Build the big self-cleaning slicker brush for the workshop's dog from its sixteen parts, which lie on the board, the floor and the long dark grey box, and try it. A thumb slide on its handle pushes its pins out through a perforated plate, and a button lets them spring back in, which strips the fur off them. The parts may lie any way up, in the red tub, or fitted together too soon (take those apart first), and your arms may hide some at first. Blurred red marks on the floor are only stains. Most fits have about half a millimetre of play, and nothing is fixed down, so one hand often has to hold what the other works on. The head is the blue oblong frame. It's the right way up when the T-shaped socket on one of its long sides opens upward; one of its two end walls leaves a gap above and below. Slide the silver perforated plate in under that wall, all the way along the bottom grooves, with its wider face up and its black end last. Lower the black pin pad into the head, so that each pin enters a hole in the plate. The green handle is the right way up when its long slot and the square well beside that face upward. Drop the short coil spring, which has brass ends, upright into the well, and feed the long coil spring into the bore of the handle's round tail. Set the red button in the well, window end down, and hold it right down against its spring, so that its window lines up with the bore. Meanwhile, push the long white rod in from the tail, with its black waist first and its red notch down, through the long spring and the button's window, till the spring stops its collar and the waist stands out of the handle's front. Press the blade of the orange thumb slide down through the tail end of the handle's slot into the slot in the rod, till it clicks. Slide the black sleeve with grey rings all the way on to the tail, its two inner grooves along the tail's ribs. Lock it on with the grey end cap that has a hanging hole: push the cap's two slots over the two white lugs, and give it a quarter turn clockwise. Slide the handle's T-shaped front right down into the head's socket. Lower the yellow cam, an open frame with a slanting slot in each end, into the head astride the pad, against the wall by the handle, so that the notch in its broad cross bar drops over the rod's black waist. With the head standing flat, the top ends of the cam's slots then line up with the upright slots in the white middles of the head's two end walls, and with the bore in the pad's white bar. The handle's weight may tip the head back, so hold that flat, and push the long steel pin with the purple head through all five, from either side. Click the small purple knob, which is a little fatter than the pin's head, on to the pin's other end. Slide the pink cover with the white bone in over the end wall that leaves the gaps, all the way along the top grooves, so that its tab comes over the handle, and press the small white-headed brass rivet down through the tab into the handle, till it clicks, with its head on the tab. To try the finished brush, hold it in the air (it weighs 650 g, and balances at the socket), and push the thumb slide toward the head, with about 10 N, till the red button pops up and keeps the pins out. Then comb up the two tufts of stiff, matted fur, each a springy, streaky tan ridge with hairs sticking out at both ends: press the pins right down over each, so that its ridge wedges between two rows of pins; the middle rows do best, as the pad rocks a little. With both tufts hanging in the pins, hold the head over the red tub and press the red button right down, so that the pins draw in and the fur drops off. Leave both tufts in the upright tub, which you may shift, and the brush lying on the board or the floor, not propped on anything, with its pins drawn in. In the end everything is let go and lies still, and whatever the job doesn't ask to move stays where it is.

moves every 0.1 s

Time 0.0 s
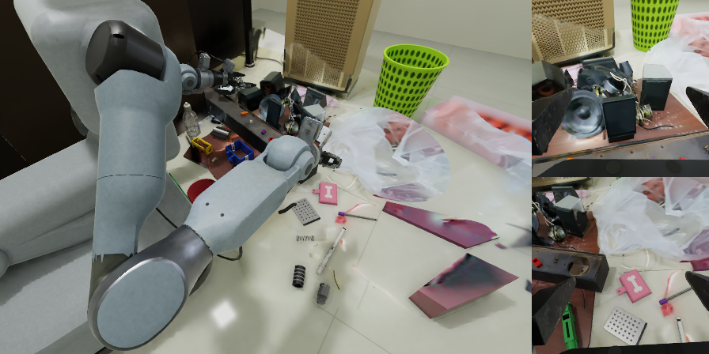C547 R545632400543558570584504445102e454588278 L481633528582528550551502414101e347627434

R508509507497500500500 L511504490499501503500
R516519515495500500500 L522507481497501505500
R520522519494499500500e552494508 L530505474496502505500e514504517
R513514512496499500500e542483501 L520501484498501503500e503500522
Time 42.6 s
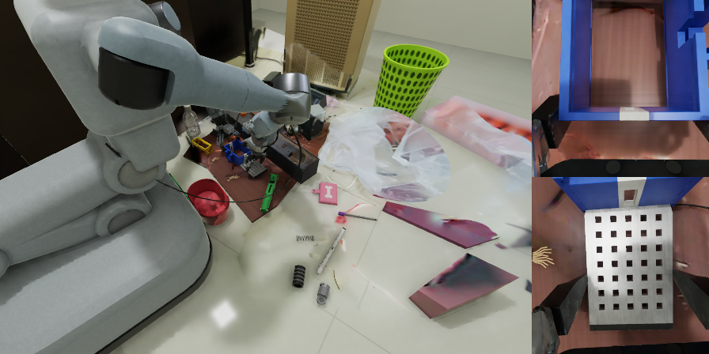C547 R483719472485597518573499568082e512584392 L460719497536583459426499432088e396573515

R496501505500496500490
R495501505
R494501506
R494501507
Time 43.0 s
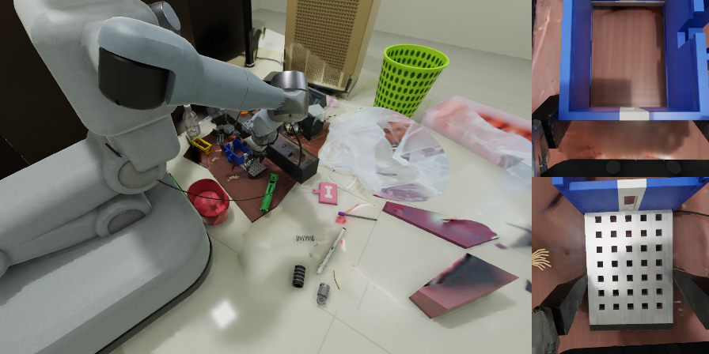C547 R482719474485597517571499570082e511584394 L460719498536584459426499432088e396573515

R494501505
R496500503
R496500502
R496500502
R496500502
R496500502
R497500501
R497500501
R497500501
R497500501
R497500501
R498500501
R498500500
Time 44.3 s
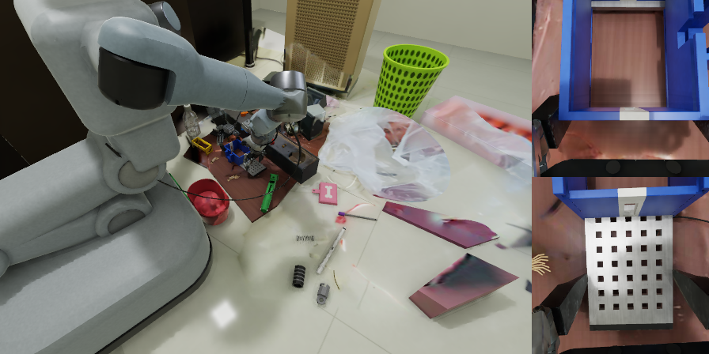C547 R481719475485597517571499570082e510585395 L460719498536584459426499432088e396573515

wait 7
R495500504
R492501507
R490501510
R491500509 L501500498
R492500508 L502499498
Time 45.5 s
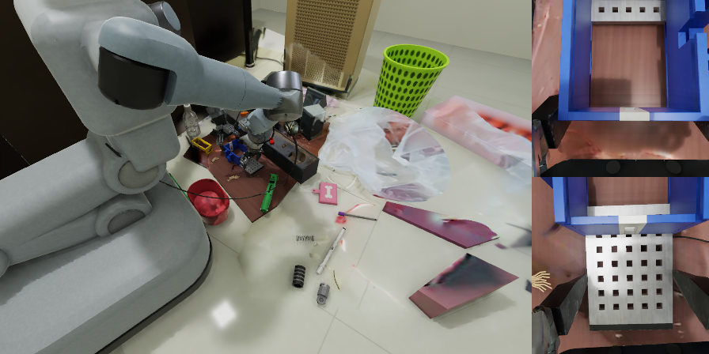C547 R478719478485597518571498571082e508586397 L460720498536584459426499432088e396573515

R494501506 L502499498
R496501505 L502499498
R497501504e495507500 L503499498
R497501503e495508499 L503499498
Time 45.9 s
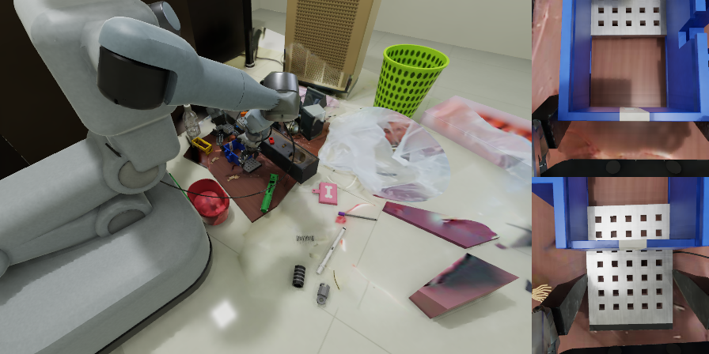C547 R475719480485597518570498571082e506587398 L460720498536584459426499432088e396573515

R496501504 L503499499
R499501502 L503499499
L503499498
R502501499 L503499498
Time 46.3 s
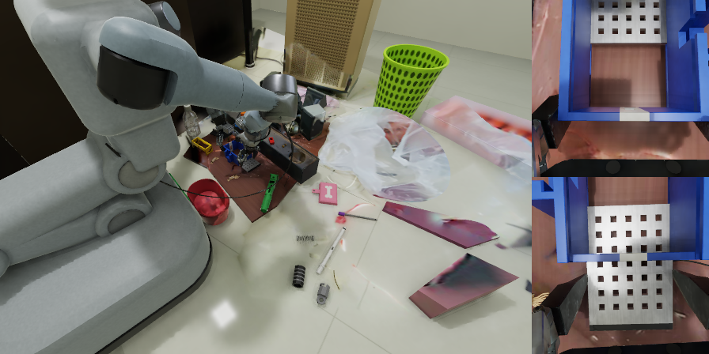C547 R474719482484597518571498571082e505588399 L460720498536584459426499432088e396573515

R502501499 L503499499
R502501499 L503499499
R503501498 L503499498
R503501498 L503499498
R503501498 L503499499
R503501498 L503499499
R503501498 L503499498
R503501498 L503499498
R502501498 L503499499
R502501498 L503499499
R502501499 L503499499
R502501499 L503499499
R502501499499500500514 L503499498
R502501499499500500514 L503499498
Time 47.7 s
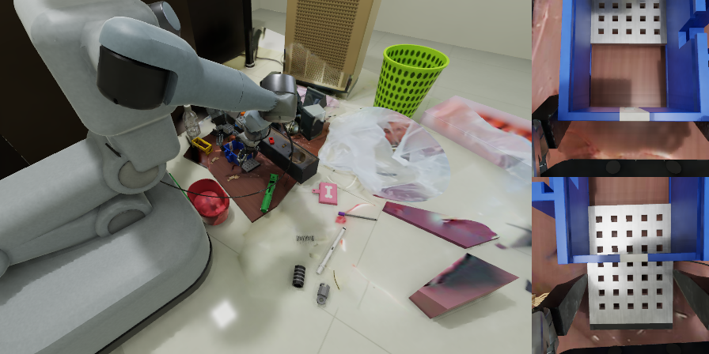C547 R474720482484597517571499570083e505588399 L460720498536584459426499432088e396573515

R502500500500500500511 L503499499
R504500500 L503499499
R505501500 L503499499
R505501500 L503499499
R505501500 L503499499
R505501500 L502499499
R506501500 L502500499
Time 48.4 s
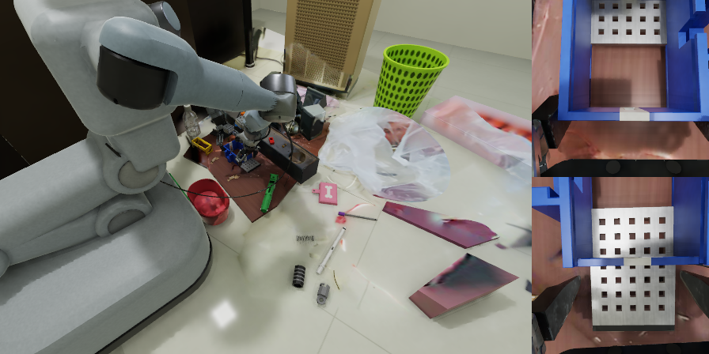C547 R473720482483597517571500571094e505588399 L460720498536584459427499432088e396573515

R512500491 L502500499
R519499482501502500500 L502499499
R523499479 L501500499501500500490
R518498483 L501500499502500501490
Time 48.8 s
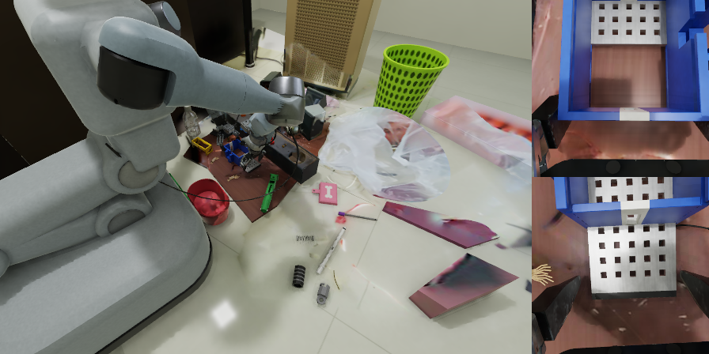C547 R480720475483597518572500569094e510587393 L460720498536584460427499432088e396573515

R511497490
R511498491501500499500e508499486 L499500499
R511498491e507500486 L499500499501500501490
R508499491
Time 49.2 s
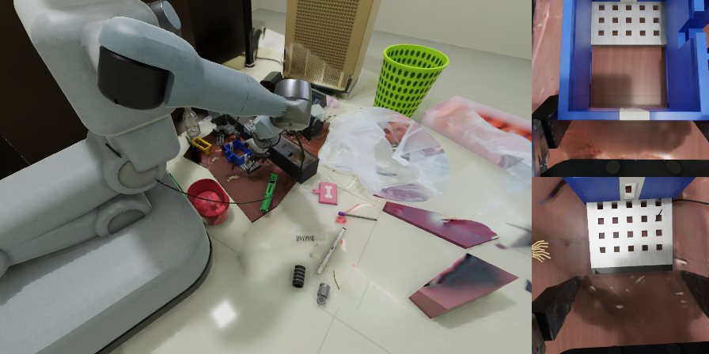C547 R484719471484597519572499569094e513587388 L460720498535585462427499432088e396572515

R505499494501501500500
R506499495 L499500499501501500490
R506500495 L499501499
R503501498500500500462 L499501500
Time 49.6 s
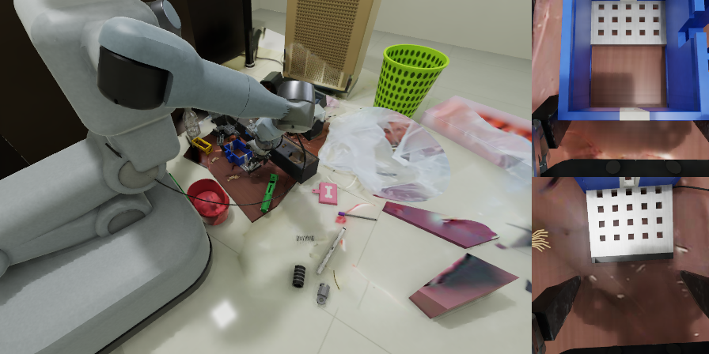C547 R486719469484597519573499568089e514586386 L460720498535586462427500432088e396572515

R501502500500500500462 L499501500
R501504501500500500472
R500505501500500500491
R501503501
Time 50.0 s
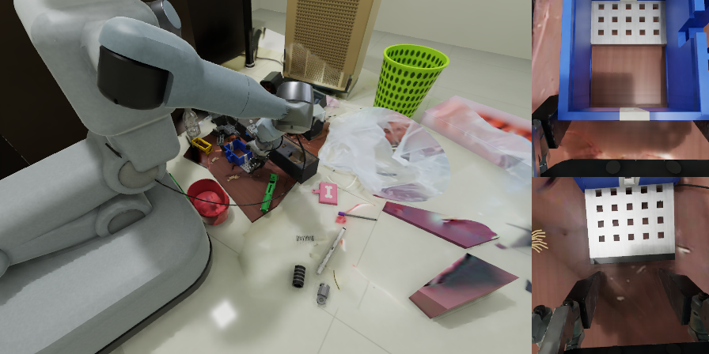C547 R486720469483597519573499568057e514587386 L460720498535586462427500432088e397572515

hold
hold
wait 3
R497500504
R493499508
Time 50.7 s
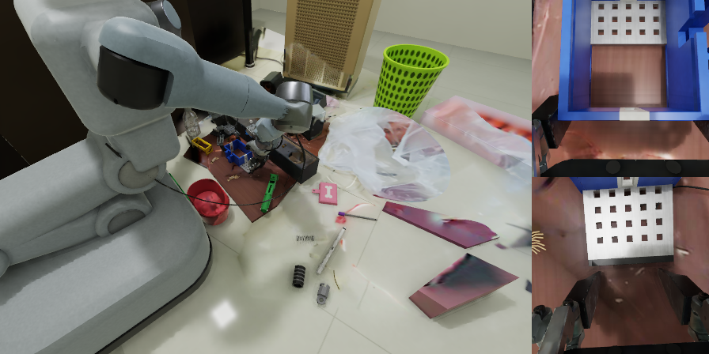C547 R485721470484597519573499568057e513587387 L460720498535586462427500432088e397572515

R488499511
R487500514
R486500515
R486500515
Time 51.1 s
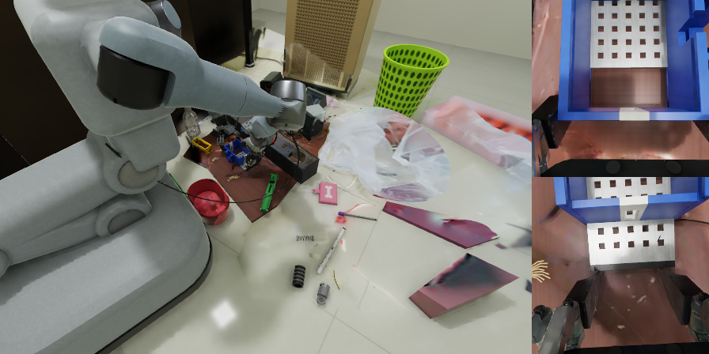C547 R480720476484597519573498569057e510589392 L460720498535586462427500432088e397572515

R487500513
R488500512
R492501509
R494501507
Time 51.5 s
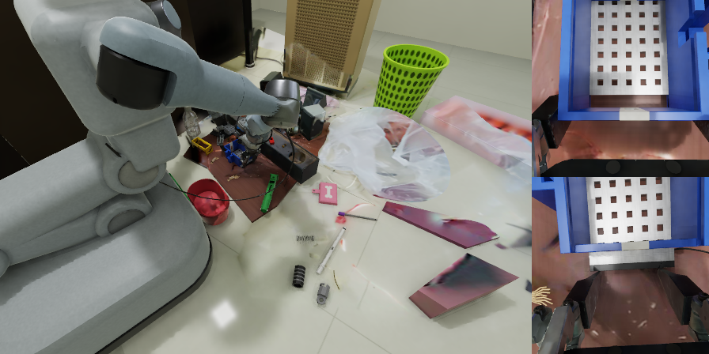C547 R476721480484597520573498569057e506590395 L460720498535586462427500432088e397572515

R495500505
R495500504
R495500504
R495500504
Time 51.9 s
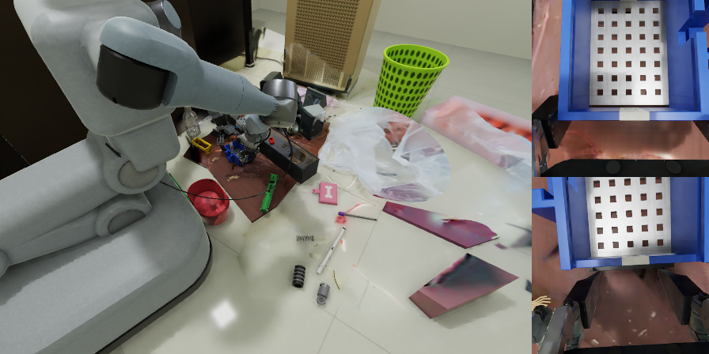C547 R474721482484597520573498569057e505591397 L460720498535586462427500432088e397572515

R495500505
R495500505e496506500
R495499504e497505498
R494498503
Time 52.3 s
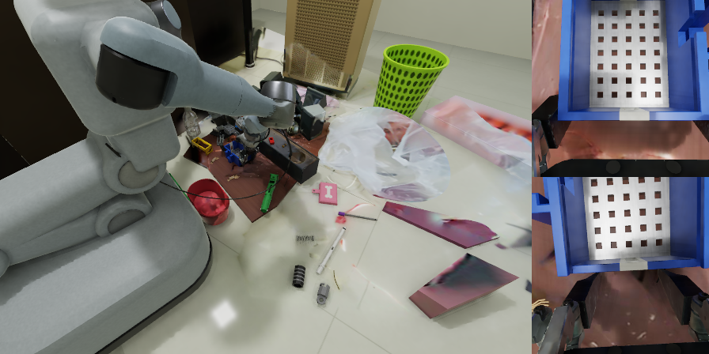C547 R474721482485597519573498568057e504592397 L460720498535586462427500432088e397572515

R494498503
R494498503
R494498503
R494498503
R495498503
R495498503
R495498503
R495498503
R495498503
R495498503
R495498503
R495498503 Le514494498
R495498503 Le528490495
R494498502 Le535489492
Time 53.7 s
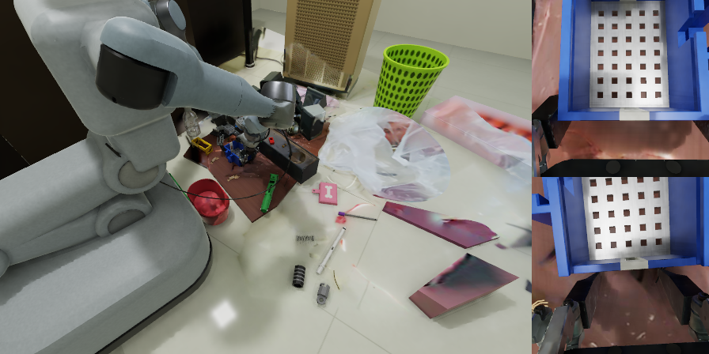C547 R474721483485597519573498568057e504592397 L460720498536585462427500432088e403570514

R494498502 Le535491490
R494498502
R494498502
R495498502
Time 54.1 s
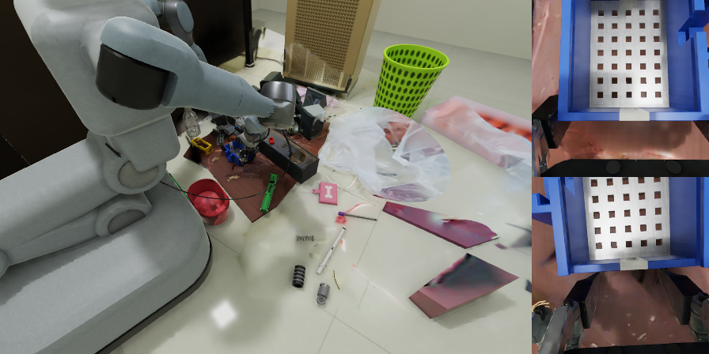C547 R474721483485597519573498568057e505592396 L460720498535586462426500432088e411568512

R496499502
R496499502 L500500498
R496499502 L500500498
R496499502 L501500498
R496499502 L501500498
R497499502 L501500498
R497499502 L501500498
R497499502 L501500498
R496499502 L501500498
R496499502 L501500498
R504491494502500503500 L501500498
R512483487504500504500 L501500498
R515476489508500507500 L501500498500500501514
R515474494512500510500 L501500498500500501514
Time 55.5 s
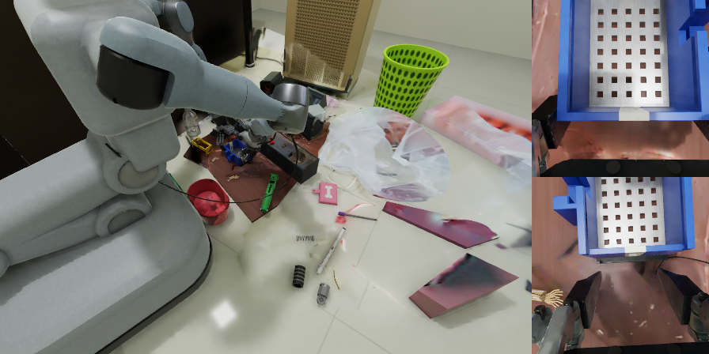C547 R475713481474592529573499569057e512589387 L460720498534586463426500433092e411568512

R512473496513500511500 L501499498500500500512
R511474495512501511500 L501498499e493500503
R511474495512501511500 L498486503e488488508
R512475495512501511500e508503464 L496474507
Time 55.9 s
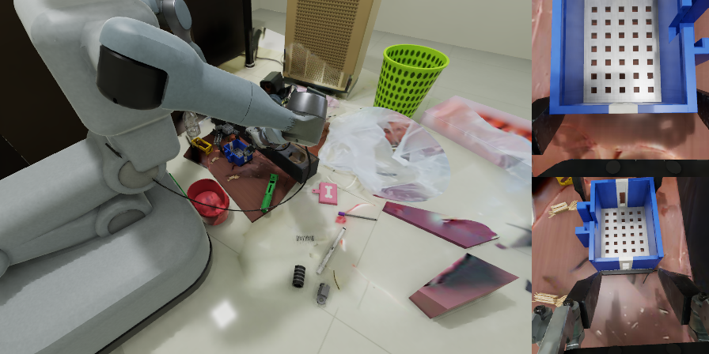C547 R476701481460580544573498569057e518587374 L458720498533587463426499433101e409567513

R511477494511501512500e504506467 L497467510
R510477495511501512500 L495468510
R511490495506501506500 L497480505
R511503494 L500492501
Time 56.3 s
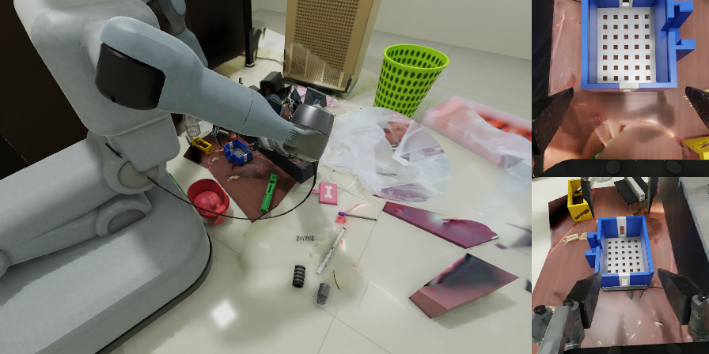C547 R478691480448565556573499569057e520589364 L456709502534586463426500433101e405557516

R506505496 L502497498
R506505496 L502498499
R506505496 L502498500
R506505496 L502498500
R506505496 L502498500
R505504496 L502498500
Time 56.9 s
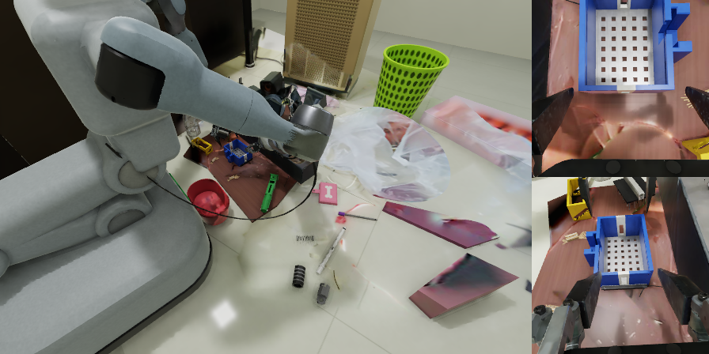C547 R479692480448565556573499568057e519589364 L456709502534586463426500433101e405557517

R503503497 L502498500
R503502498 L502498500
R502502498
R502502498
R502502499
R502501499
R502501498
R501501499
R501501499
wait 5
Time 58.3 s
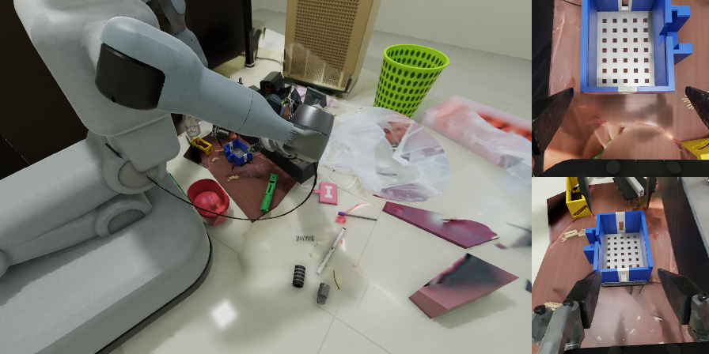C547 R480692479449566555573500568057e520589364 L456708502534586462426500432101e405556517

hold
L492498513502496503500
L485496526504492505500
L484495527504493505500
L483495526504493505500
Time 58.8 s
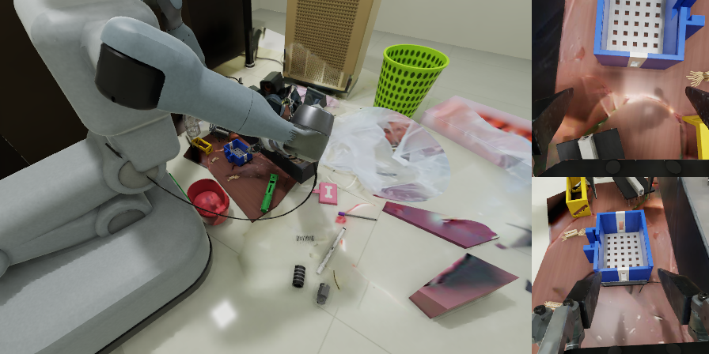C547 R480692479449566555573500568057e520589364 L452707510532589469432499427101e402553518

L483494529504492506500
L484495526504493506500
L485495526504493505500
L483495526504492505500
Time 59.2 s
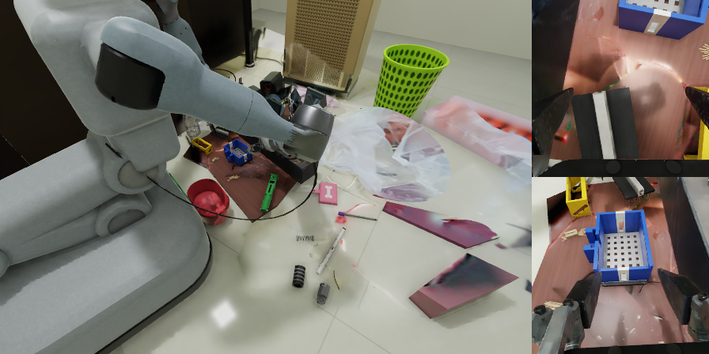C547 R480692479449566555573500568057e520589364 L445705523528594478442498418101e399548519

L483496525504493505500
L491498513502497503500
L493498511502497503460
L491498514502496503460
